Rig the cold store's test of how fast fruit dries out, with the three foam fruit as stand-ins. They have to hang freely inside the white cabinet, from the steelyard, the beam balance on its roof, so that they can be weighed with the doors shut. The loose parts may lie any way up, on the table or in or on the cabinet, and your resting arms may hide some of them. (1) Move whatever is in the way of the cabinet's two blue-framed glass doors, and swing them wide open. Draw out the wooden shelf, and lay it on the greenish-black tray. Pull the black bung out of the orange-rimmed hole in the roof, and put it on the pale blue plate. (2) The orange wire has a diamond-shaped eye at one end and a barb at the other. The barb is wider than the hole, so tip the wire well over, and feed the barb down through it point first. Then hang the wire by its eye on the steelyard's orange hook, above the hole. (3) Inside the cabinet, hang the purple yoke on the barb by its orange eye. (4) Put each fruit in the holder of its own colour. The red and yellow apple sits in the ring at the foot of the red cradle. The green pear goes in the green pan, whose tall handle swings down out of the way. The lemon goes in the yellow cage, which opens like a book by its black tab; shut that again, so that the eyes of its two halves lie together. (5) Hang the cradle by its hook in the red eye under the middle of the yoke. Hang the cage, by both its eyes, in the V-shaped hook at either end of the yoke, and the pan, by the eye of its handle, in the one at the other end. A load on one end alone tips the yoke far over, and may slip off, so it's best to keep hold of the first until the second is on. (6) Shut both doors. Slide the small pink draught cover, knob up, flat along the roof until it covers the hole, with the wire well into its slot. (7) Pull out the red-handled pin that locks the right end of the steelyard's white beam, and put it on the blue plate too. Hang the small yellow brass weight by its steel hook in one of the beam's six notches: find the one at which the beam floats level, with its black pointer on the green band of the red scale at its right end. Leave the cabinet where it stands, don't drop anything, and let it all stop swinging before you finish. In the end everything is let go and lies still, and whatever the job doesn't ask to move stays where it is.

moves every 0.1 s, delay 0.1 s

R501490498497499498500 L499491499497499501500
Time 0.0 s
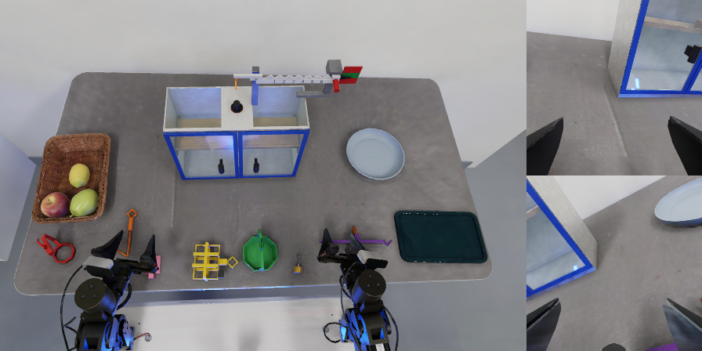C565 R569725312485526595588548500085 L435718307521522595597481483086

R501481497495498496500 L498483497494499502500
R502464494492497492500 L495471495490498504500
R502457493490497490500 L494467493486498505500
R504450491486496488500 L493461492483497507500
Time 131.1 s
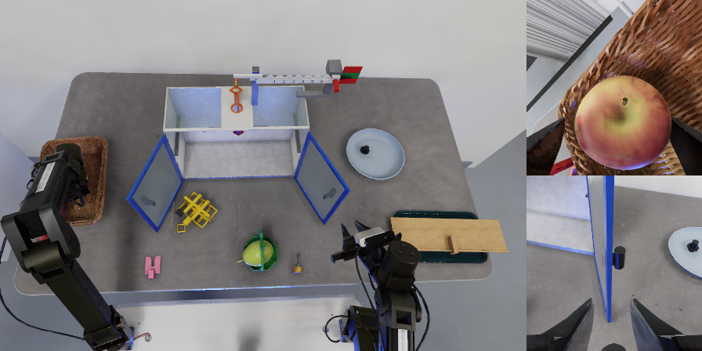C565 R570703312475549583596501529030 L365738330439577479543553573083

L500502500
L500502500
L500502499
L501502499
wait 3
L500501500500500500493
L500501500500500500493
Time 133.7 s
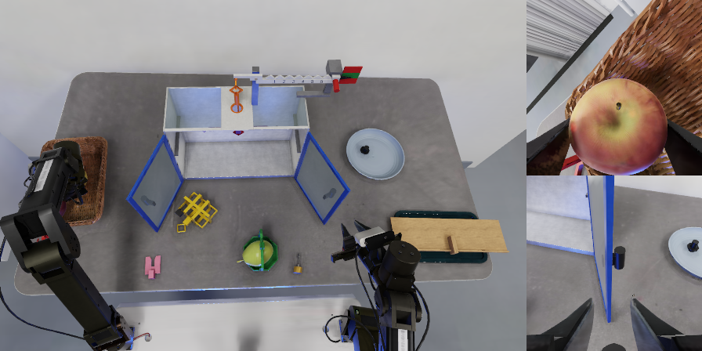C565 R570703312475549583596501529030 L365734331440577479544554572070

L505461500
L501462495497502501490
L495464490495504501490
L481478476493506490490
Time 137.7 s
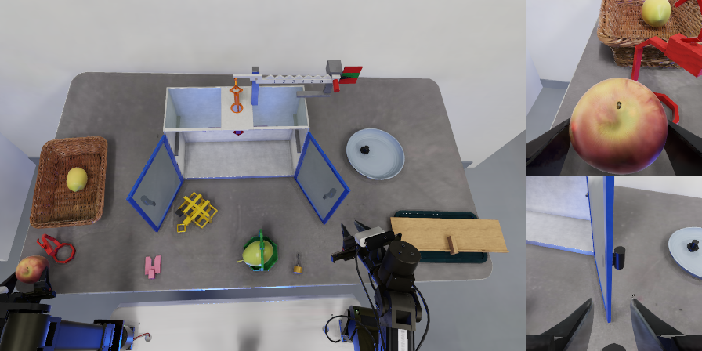C565 R570703312475549583596501529030 L363738287489546588599497514070

L501496501
L501496501
L501496502
L501496502
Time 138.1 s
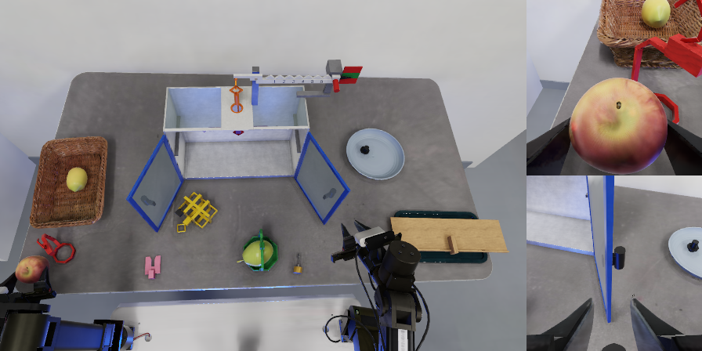C565 R570703312475549583596501529030 L363737287489545589599497514070

L501497501
L501498501
L501498501
L501498501
L501498501
L501498501
L501498501
L501498501
hold
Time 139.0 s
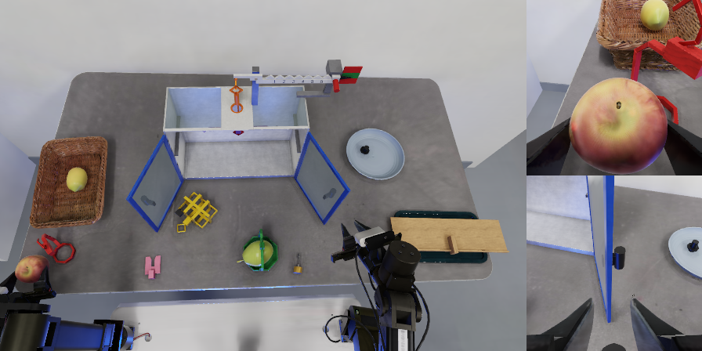C565 R570703312475549583596501529030 L363737287489544589599497514070

hold
hold
hold
L508503506
L515507511
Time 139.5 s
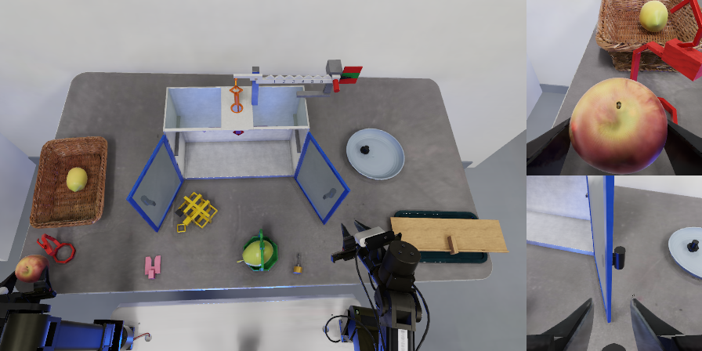C565 R570703312475549583596501529030 L364737288489543589599498513070

L517507515
L514506515
L506503510
L503503509
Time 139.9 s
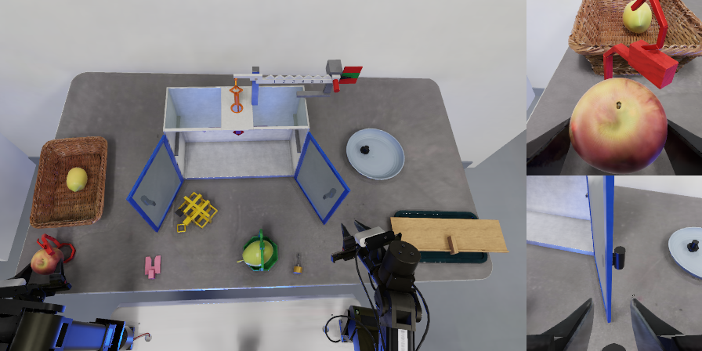C565 R570703312475549583596501529030 L371739293490542590599498512070

L504503510
L503503509
L501502507
L501502507
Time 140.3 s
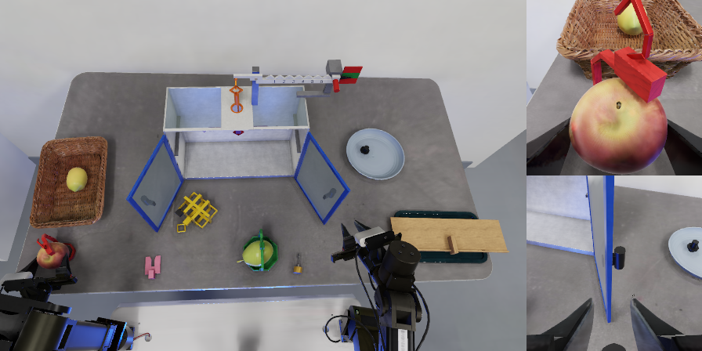C565 R570703312475549583596501529030 L373739297490543590599498512070

L501502507
L500502506
L499505504
L499507503
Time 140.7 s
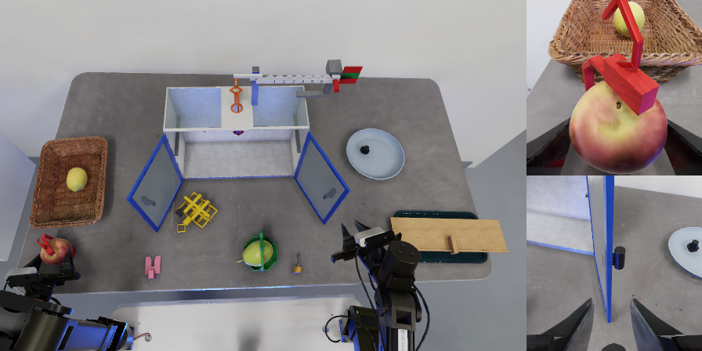C565 R570703312475549583596501529030 L374740300490543590599498512070

L498506502
L497503501
L497503500
L498502499
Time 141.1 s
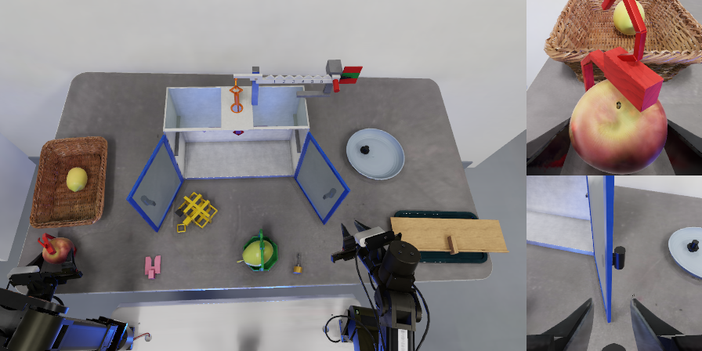C565 R570703312475549583596501529030 L374741300490543590599498512070

L498502499
L498502499
L498502499
L498502499
L497502500
L498501500
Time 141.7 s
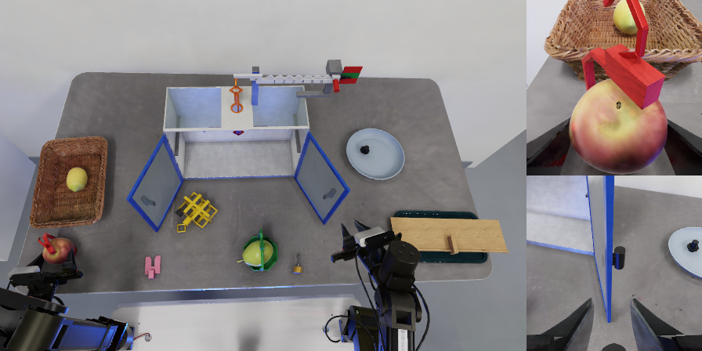C565 R570703312475549583596501529030 L374742300490543590599498512070

hold
hold
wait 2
L499501500499499500517
L499501500499499500517
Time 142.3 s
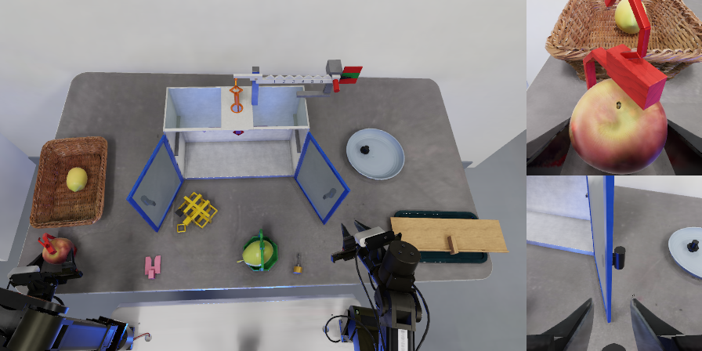C565 R570703312475549583596501529030 L374742300489543589599498513072

L499500500499500500512
hold
hold
hold
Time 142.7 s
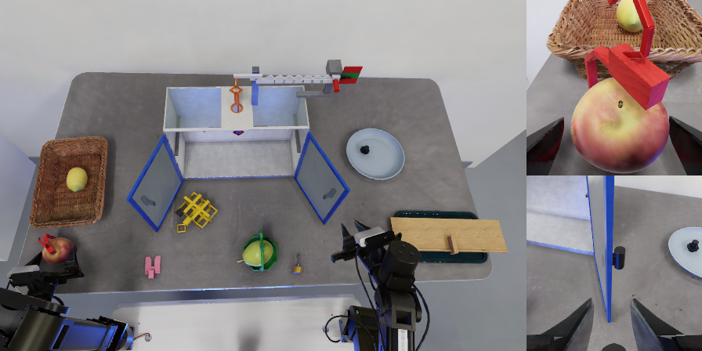C565 R570703312475549583596501529030 L374742300489544589599498514085

hold
hold
hold
hold
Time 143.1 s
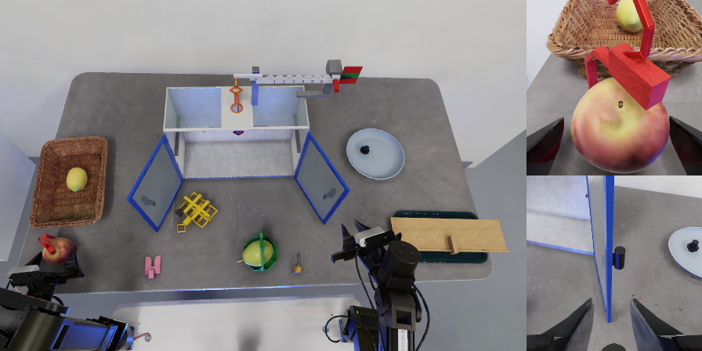C565 R570703312475549583596501529030 L374742300489545589599498513085

hold
L501494487
L503489475
L506487470
L509488472
L513483482499492497473
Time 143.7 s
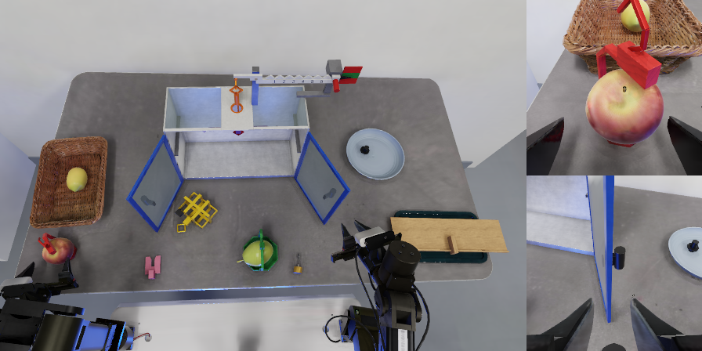C565 R570703312475549583596501529030 L374737291487545589599500515085

L518478492497483497473
L515479500495476497460
L511484502495473496470
L507488502497473495483
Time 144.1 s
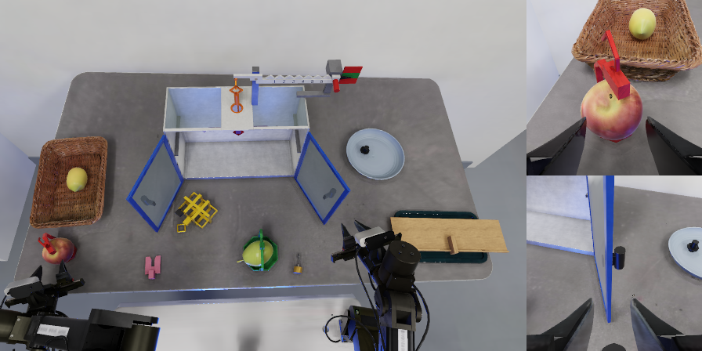C565 R570703312475549583596501529030 L380729290470548582595504532041

L505489501499474495500
L503493499500478495500
L502494498501481496500
L500494497501485498500
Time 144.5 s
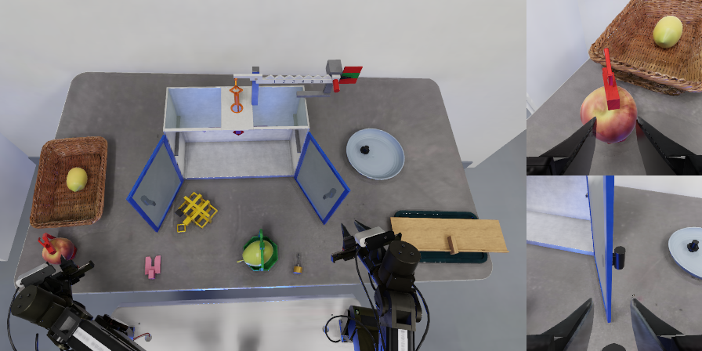C565 R570703312475549583596501529030 L383725292452551571583503555032

L498492498502488499500
L497493498502492500500
L497494499501495501500
L498495499501497501500
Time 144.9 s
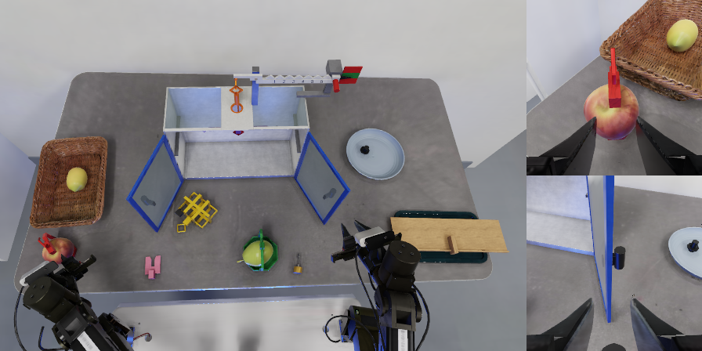C565 R570703312475549583596501529030 L384724291445552565577501564032

L497495500501497501500
L497495500
L497495500
L498495500
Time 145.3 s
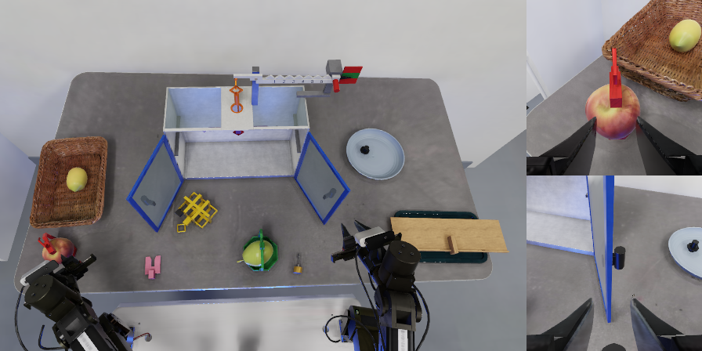C565 R570703312475549583596501529030 L384724291444553564576502565032

L498495500
L498496500
L497495500
L497495500
L497495500
L498495500
L498495500
L498495500
L493499506
L489503512502499500500
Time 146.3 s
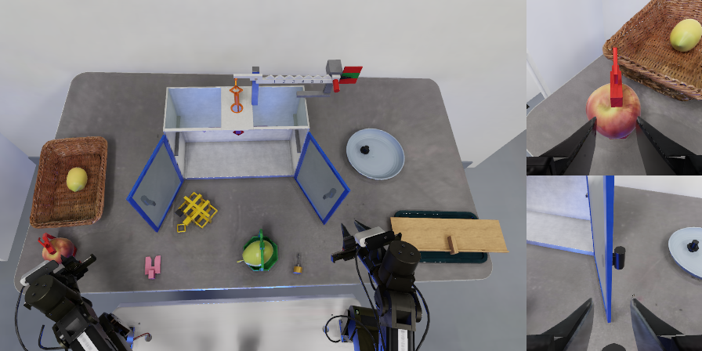C565 R570703312475549583596501529030 L384724291444553564576502565032

L486503515
L487501513503499501500
L489499511503499502500
L493498507502499502500
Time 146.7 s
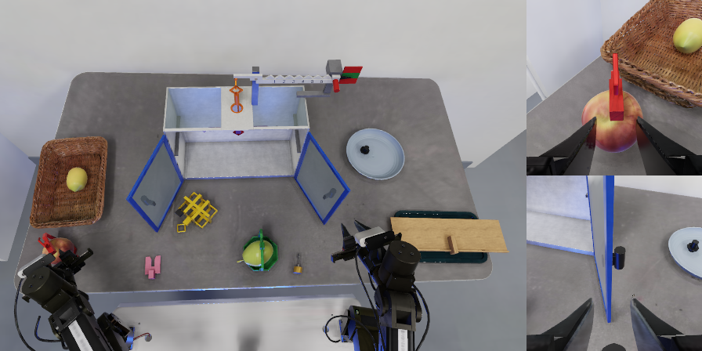C565 R570703312475549583596501529030 L380727295445554564576501565032

L494498506
L493499505
L493500506
L493499506502498500500
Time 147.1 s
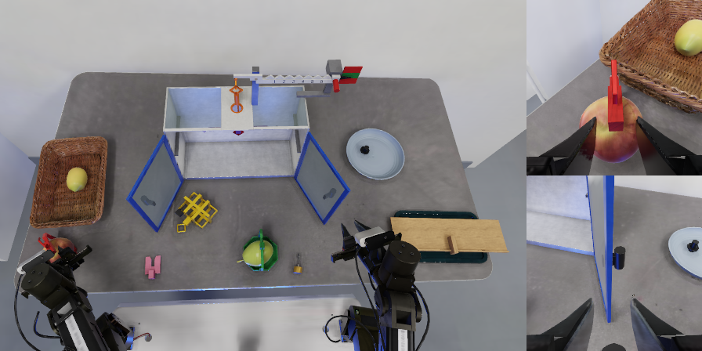C565 R570703312475549583596501529030 L378728298445554564576501565032

L493499506
L494498505
L495495503502499502500
L496494502502499502500
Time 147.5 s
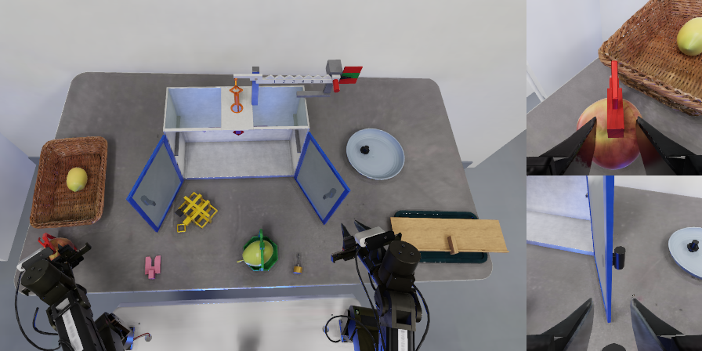C565 R570703312475549583596501529030 L377730299445554564576500565032

L496495501
L496495501
L497495501
L497495501
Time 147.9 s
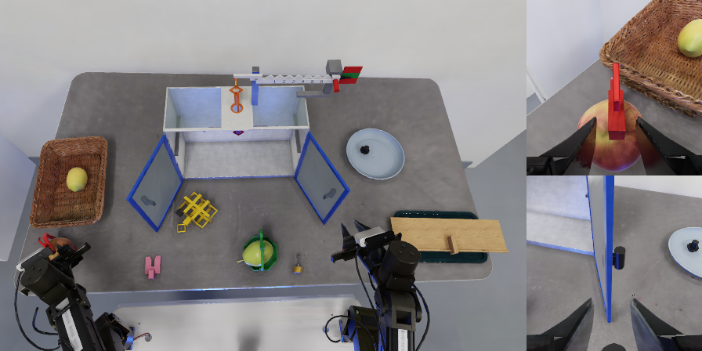C565 R570703312475549583596501529030 L377730299445554564576500565032

L497495501
L497495501
L497495501
L497495501
L498495502
L498495502
L498496501
L498497500
L498497501
L497497501
L497497500
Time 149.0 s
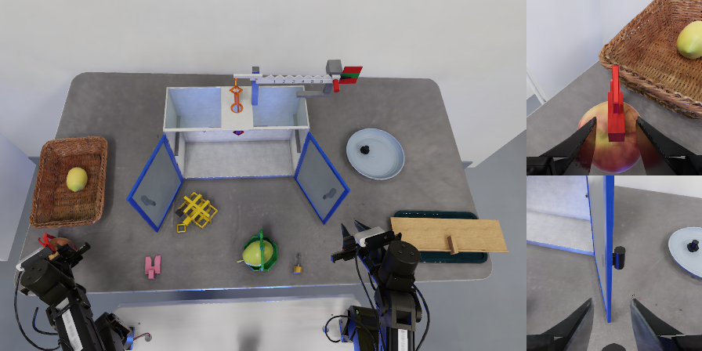C565 R570703312475549583596501529030 L377729299445553564576500565032

L498497500
L498497500
L499497500
L499497501
L499497501
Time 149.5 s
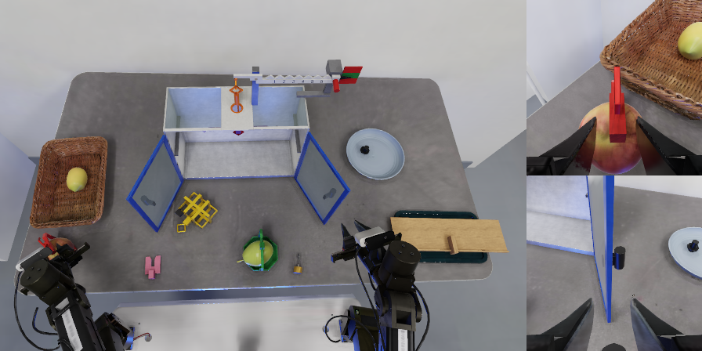C565 R570703312475549583596501529030 L377729299444553564576500565032

L498498500
L498498500
L498498500
L498498500
L498498500
L499497501501499500469
L499497501501499500469
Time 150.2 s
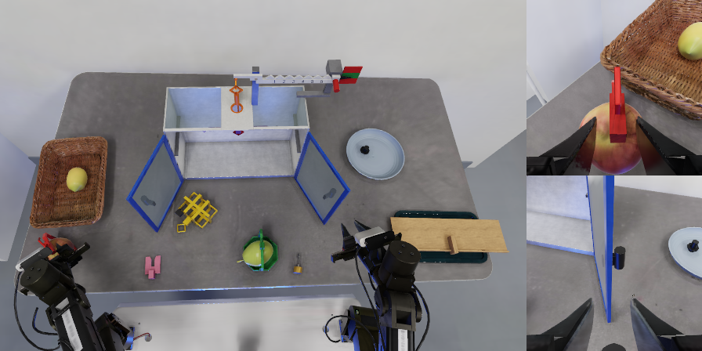C565 R570703312475549583596501529030 L377729299444553564576500566025

L499498500501499501483
L498498500501499501490
L498498500501499501490
L498498500501499501490
L498498500
L498498500
L498498500
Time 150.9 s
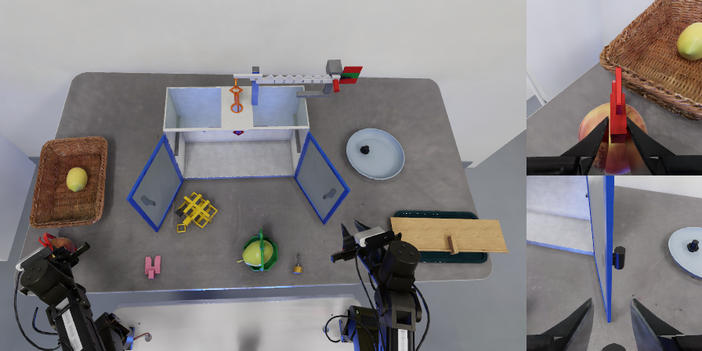C565 R570703312475549583596501529030 L377729299444553564576500565012

L498498500
hold
hold
hold
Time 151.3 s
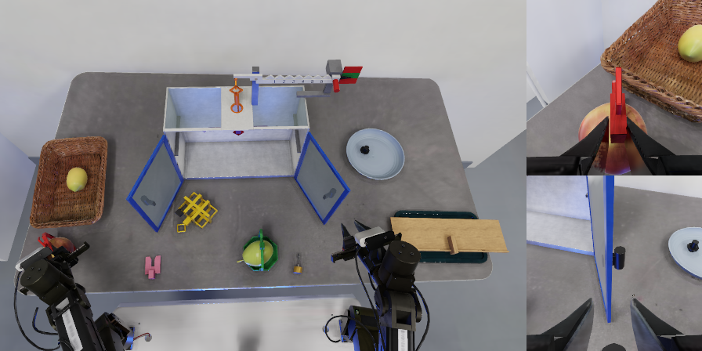C565 R570703312475549583596501529030 L376729299444552564575500566012

L501485500
L502471500
L518468498500505501490
L534478495498509501490
L554490491496514500490
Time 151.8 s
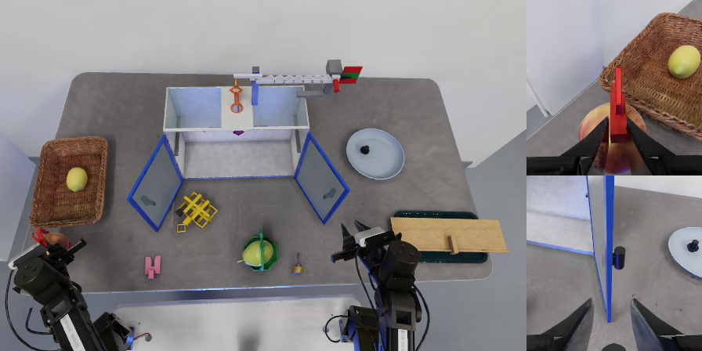C565 R570703312475549583596501529030 L380718300445550567577501563012

L564494488496517501490
L568500484495519498490
L567502480494518495490
L562498480494519494490
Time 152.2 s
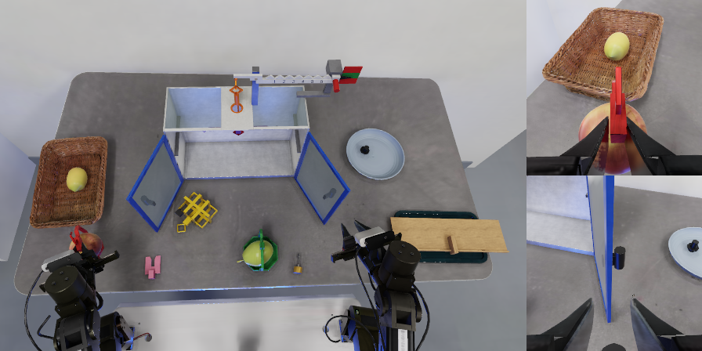C565 R570703312475549583596501529030 L405715298464552578591503540012

L556493481496519495490
L553485488500518497490
L554481494502517498490
L555479501503514497490
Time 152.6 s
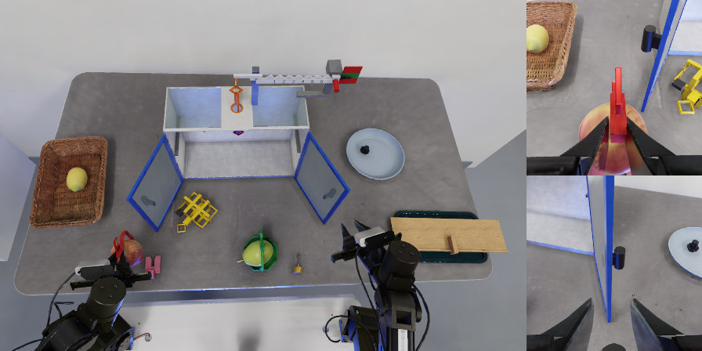C565 R570703312475549583596501529030 L431711293493556583600500508012

L559480504502513497490
L563484509502511498490
L565486513501510499490
L563491523501507500490
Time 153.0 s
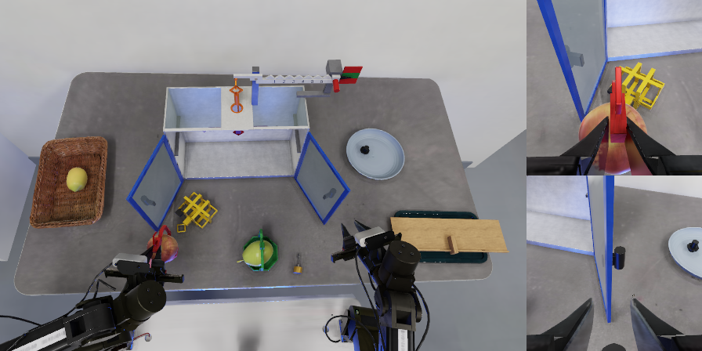C565 R570703312475549583596501529030 L454705296510555583599498490012

L563495530501507501490
L556499540502504503490
L549500547503502503490
L539501555504499503490
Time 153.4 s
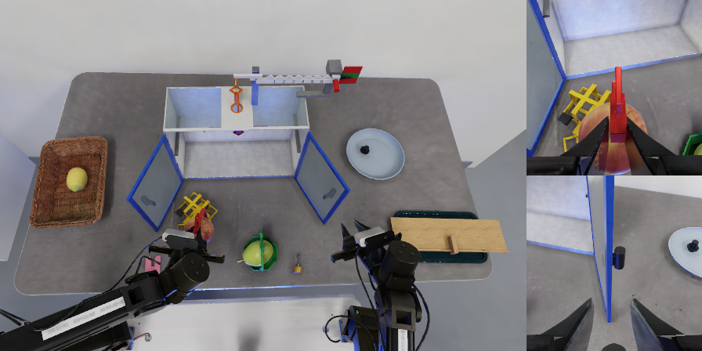C565 R570703312475549583596501529030 L476705309513556582599501484012

L534503560504497504490
L528505563504495504490
L525508564504494503490
L521511559503494501490
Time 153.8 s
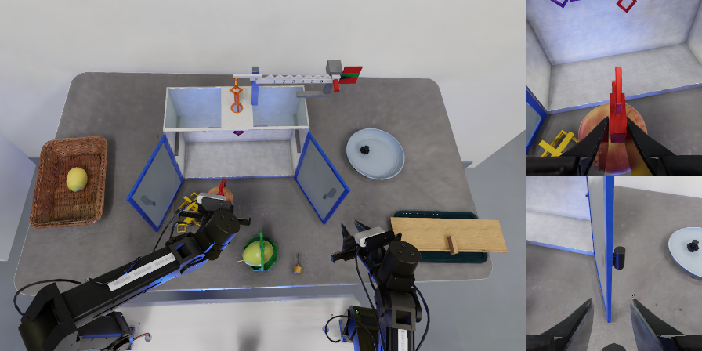C565 R570703312475549583596501529030 L488709333505554584599506490012

L518513553502494499490
L515514545501494498490
L514513540500494498490
L512512531500495499490
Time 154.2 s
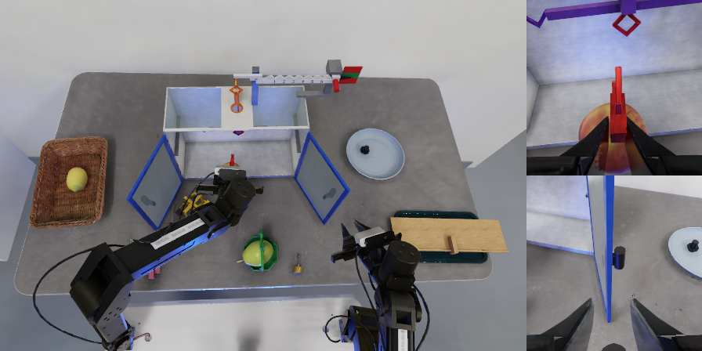C565 R570703312475549583596501529030 L494714353499552585600505499012

L509511525500496499490
L506509518499497499490
L504507514
L502505508
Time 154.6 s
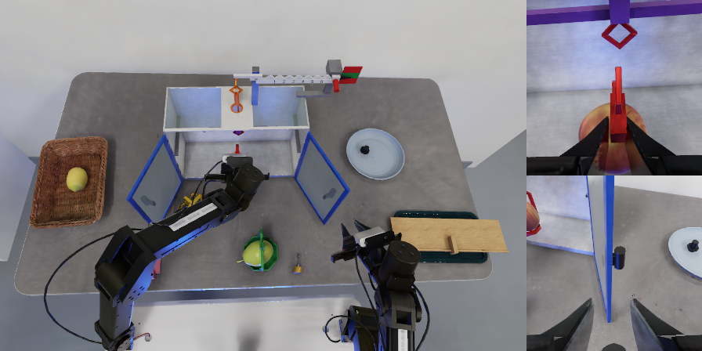C565 R570703312475549583596501529030 L497717363496552585600502503012

L501505504499499501490
L501504502
L500503500
L499503499
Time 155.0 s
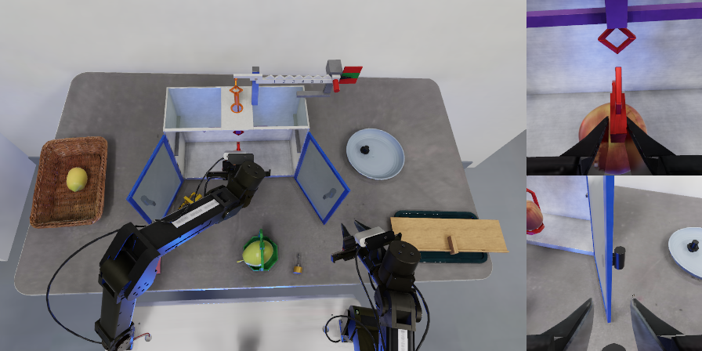C565 R570703312475549583596501529030 L498718364496552585600502504012

L499503500
L499503500
L499503499
L499503500
L499503500
L499503499
L499503500
L499503500
L499503500
L499503499
L499500506
L500497512
L499497515500500502490
L500499514
